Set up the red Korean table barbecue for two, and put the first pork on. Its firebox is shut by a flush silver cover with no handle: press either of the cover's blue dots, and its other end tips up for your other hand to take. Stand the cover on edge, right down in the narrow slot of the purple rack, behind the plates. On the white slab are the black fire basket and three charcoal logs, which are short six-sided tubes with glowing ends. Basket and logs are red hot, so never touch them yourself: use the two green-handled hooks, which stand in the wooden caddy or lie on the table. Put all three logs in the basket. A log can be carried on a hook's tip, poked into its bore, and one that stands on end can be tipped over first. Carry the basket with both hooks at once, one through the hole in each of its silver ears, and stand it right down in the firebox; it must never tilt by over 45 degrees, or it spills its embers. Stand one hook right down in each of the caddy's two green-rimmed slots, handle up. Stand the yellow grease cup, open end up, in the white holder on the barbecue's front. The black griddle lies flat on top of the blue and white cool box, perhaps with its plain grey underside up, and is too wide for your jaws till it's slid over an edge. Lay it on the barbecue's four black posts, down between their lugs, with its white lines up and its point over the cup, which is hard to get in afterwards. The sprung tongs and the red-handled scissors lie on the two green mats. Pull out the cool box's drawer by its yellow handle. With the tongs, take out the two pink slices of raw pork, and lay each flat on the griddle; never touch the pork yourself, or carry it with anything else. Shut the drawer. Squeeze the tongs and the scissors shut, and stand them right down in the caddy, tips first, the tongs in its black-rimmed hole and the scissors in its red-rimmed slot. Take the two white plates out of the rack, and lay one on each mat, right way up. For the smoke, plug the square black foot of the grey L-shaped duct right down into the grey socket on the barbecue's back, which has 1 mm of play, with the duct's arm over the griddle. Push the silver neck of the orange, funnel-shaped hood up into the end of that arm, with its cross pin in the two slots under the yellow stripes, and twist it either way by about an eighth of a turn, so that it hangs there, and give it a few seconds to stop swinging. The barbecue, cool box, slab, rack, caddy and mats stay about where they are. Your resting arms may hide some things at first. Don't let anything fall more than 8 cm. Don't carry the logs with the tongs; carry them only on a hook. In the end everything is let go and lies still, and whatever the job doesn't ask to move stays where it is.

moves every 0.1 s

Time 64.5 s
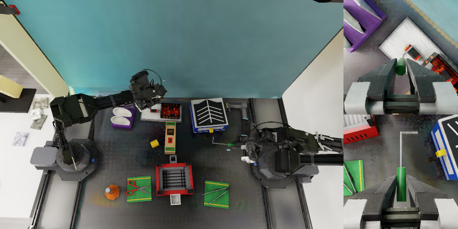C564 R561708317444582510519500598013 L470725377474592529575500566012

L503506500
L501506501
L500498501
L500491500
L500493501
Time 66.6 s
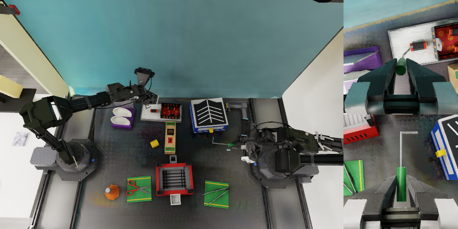C564 R561708317444582510519500598013 L466722379507592538597503477012

L488506506500528499490
L488507506499528499490
L489508506499527499490
L489510505499527499490
L491512504498521499490
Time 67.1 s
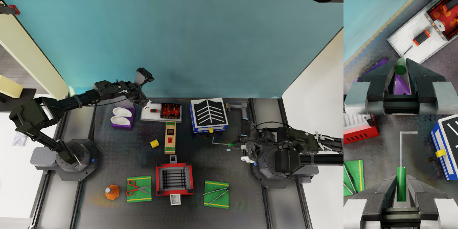C564 R561708317444582510519500598013 L463724381523592531575504434012

L493513503498515499490
L495510502498506499490
L496507502
L496506502
L496506502
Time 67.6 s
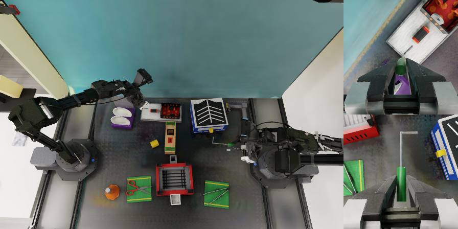C564 R561708317444582510519500598013 L462725381528592527564503424012

L496507502
L496506503
L497505502
L498505501
L499504500
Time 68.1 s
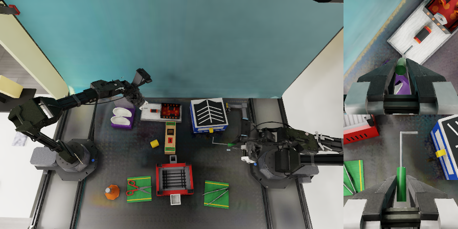C564 R561708317444582510519500598013 L461726382528592527566502425012

L500503499
L500502500
hold
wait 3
L500507500
L501513500
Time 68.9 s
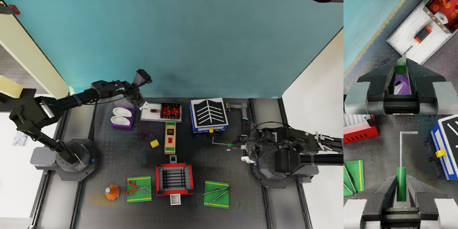C564 R561708317444582510519500598013 L461727382528592526566502425012

L504515498
L507512498
L506507498
L505503497
L503500497
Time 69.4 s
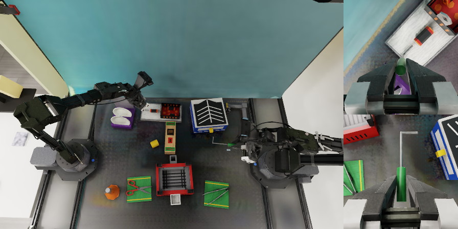C564 R561708317444582510519500598013 L461732382527592526566502425012

L503499497
L503500497
L503499498
L509499497
L514497499
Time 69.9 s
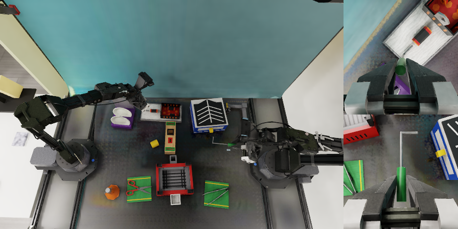C564 R561708317444582510519500598013 L463732381527593526566502425012

L518496500
L518495501
L517497500
L515498500
L510498500
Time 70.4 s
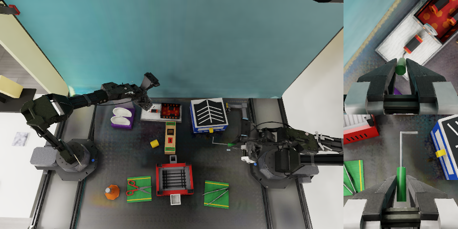C564 R561708317444582510519500598013 L469732381527593526566502425012

L506497501
L500495501500500495490
L496491501500500491490
L491487503500499487490
L486484505500498485490
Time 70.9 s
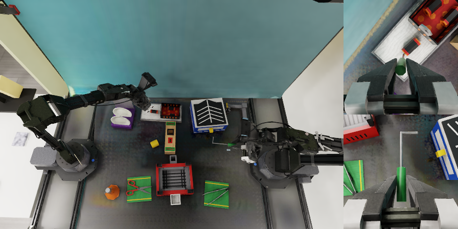C564 R561708317444582510519500598013 L468731380537590525564495424012

L488482505500498487490
L490481504500498489490
L494478503500498493490
L496476503501498496490
L498482502
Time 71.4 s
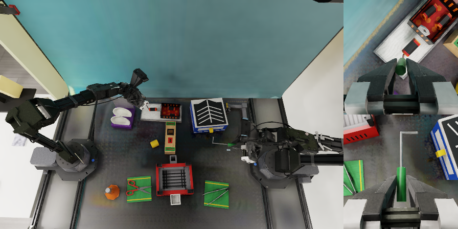C564 R561708317444582510519500598013 L465725380545586524564487425012

L500486504
L500490504
L500490504
L500490505
L501491505
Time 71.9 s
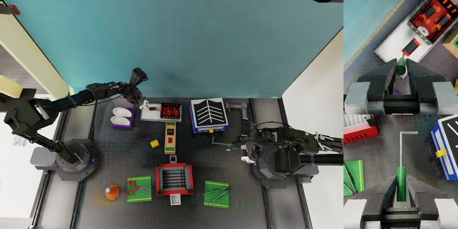C564 R561708317444582510519500598013 L465723380546585525564488425012

L500493504
L499496503
L500497502
hold
hold
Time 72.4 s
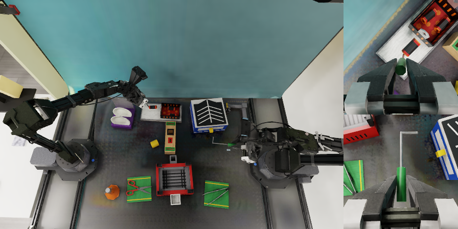C564 R561708317444582510519500598013 L465722381546585526565488425012

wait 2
L503489499
L506478499
L518469498
L530468496
L540478494500503501490
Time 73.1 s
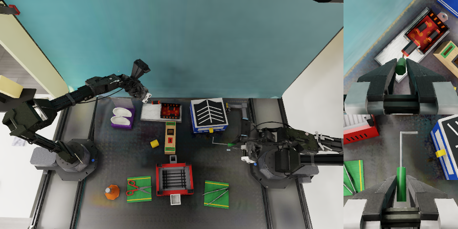C564 R561708317444582510519500598013 L471711382547584527566486426012

L544492493499503502490
L535501494499503502490
L534512495
L535519496
L530520496
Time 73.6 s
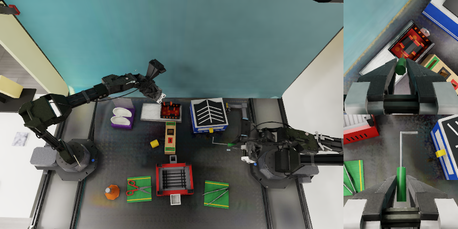C564 R561708317444582510519500598013 L486712381547585525565486426012

L523525495
L517530497
L511523497
L509522495500501506490
L509524494500501510490
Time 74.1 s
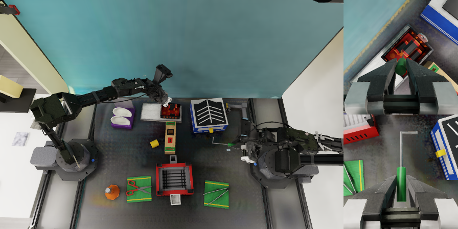C564 R561708317444582510519500598013 L492720381544586526566488426012

L512524494500502513490
L511521495501502513490
L508515496501502510490
L507513496501502508490
L506512497500501507490
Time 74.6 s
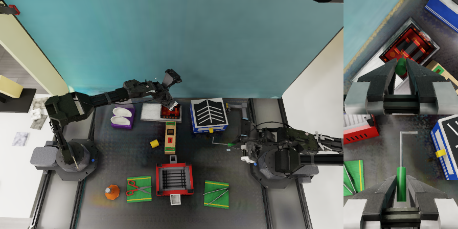C564 R561708317444582510519500598013 L495726380532591526567498426012

L505512496500501506490
L504509496501502504490
L503510496501502503490
L502510495
L502512496
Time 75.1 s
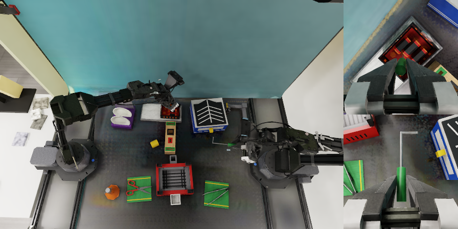C564 R561708317444582510519500598013 L496728380529592527567501426012

L502510496
L500510495
L500508494
L499507495
L500506494
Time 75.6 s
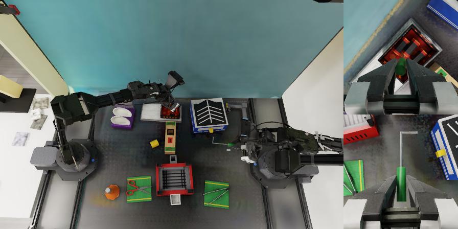C564 R561708317444582510519500598013 L497729381529592527567501425012

L499507495
L499507495
L500504497
L499502499
hold
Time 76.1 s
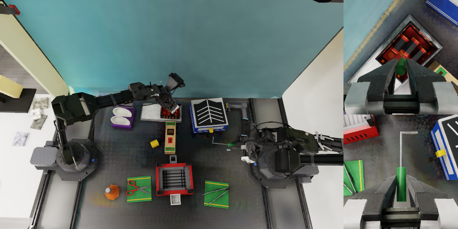C564 R561708317444582510519500598013 L496731379528592527566502425012

hold
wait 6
R498496503503496497490 L493499501
R496492506505492493490 L485499502
R489489516509486489490 L480497504
R484488523511483486490 L477496505
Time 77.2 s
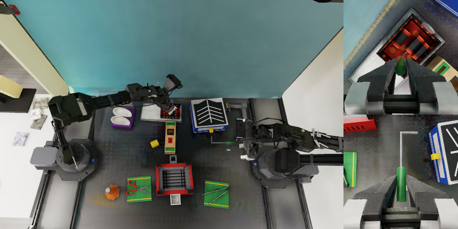C564 R560706319450586510507493599013 L494732378528592526565502424012

R479489530512481484490 L484496506
R476491533513479483490 L491496505
R475493536514479482490 L495483505
R474493537514479482490 L496471505
R474494538514479483490 L497455506
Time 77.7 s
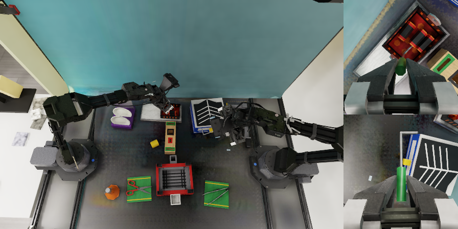C564 R549705335474595515465476590012 L489728378526593525565502424012

R474495539515479483490 L499441507501498497490
R474496540515478483490 L492444507501499497490
R474498539515478482490 L484451507
R474498539515478483490 L471468509
R473498539515478483490 L461481509502499498490
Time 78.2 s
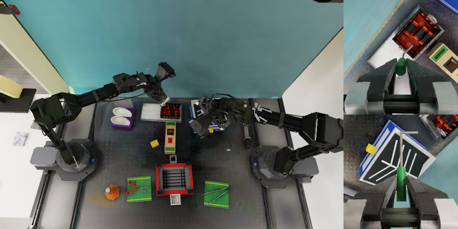C564 R537706352493595530428474565012 L484712379527593525565501424012

R474499538515479483490 L465502507
R474499539515479483490 L475516506
R475502537515478483490 L487523504
R476503537516478484490 L494522504
R477507534516478484490 L497512504
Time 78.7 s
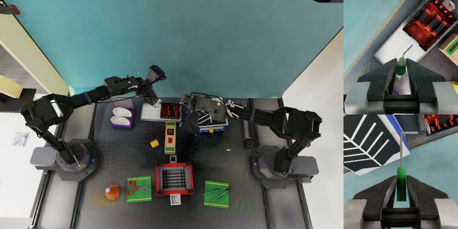C564 R526712369506587549406489531013 L476719380528592526566502424012

R477510531516478484490 L498505504
R483513521513482488490 L497503504
R489514513510486492490 L497503504
R494514504506491496490 L497502504
R500517500503496497490 L497502503
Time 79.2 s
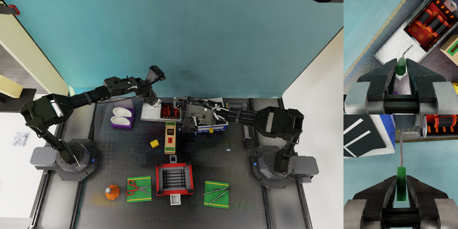C564 R520721377507579561400501509013 L476719380528592527566502425012

R501508498 L499501502
R502500498
R502494498
R502493498
R502493498
R502494497
R501493498
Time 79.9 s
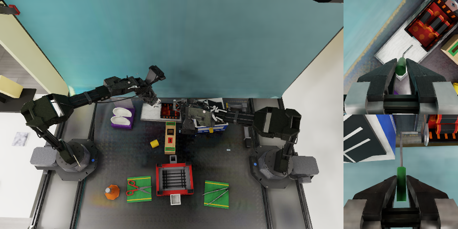C564 R520724377507578562400503508013 L475720381528592527566502425012

R501493499
R501492500
R501494500
R501496501
R500498500
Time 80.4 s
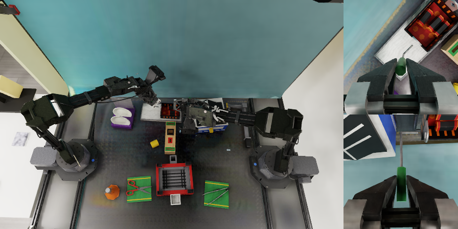C564 R521722377507578562400502508013 L475720381528592527566502425012

hold
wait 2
R498500504501500501490 L503501500499499501490
R496499506 L506501499
R498500505 L506500500
R498500505 L505497500
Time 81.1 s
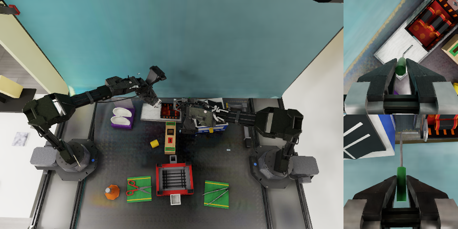C564 R520722377506578563400502508013 L476721381526593526567502425012

R497500503 L504497499
R497500504 L504496499
R497499503 L504496499
R497500504 L504498498
R493501502 L508499498
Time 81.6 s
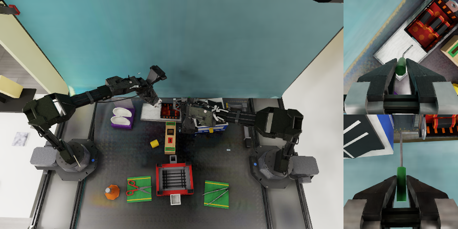C564 R520721377505577563400501508013 L476720381527593526567502426012

R490503501 L511499499
R488503500 L513500499
R487503500 L513499499
R486502499 L512500499
R490502498 L508498500
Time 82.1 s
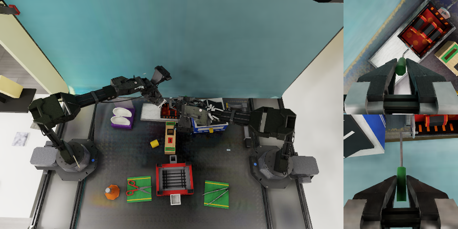C564 R516721379506577563400500509013 L481720380527593526567501425012

R494503497 L504500499
R497502497
R498503497
R498502496
R498502497
R498502497
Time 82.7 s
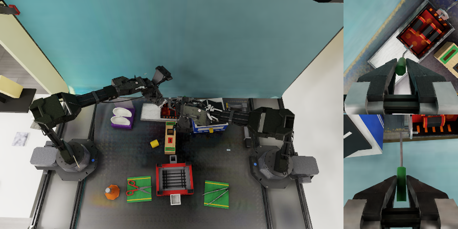C564 R515722378506577563400500509013 L482720380527593526567502425012

R499502498
hold
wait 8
R502498501500500503490 L498498501499500498490
R503495501500500505490 L496495501499499496490
R506493502500500507490 L494494502500499494490
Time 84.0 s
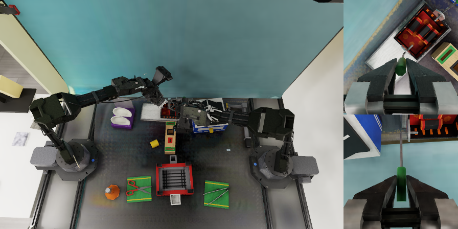C564 R514722378503578563400499507013 L483720380529592525566499425012

R507491502501500508490 L491493503500499493490
R508489502501500508490 L491493503500499493490
R509490503501501508490 L491492503500499493490
R507491503501501506490 L494494502500499496490
R505492503501501503490 L494496502
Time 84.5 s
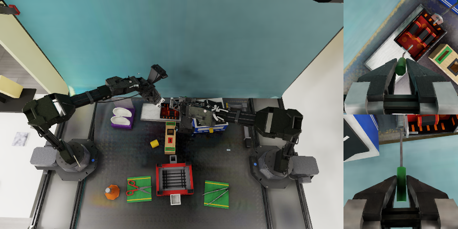C564 R515721377496577563401490506013 L481718380536590524566494425012

R505493503 L495497502
R505493503 L495497502
R505493504 L495497502
R505493503 L495497502
R505495503 L495497503
R504497503 L497499503
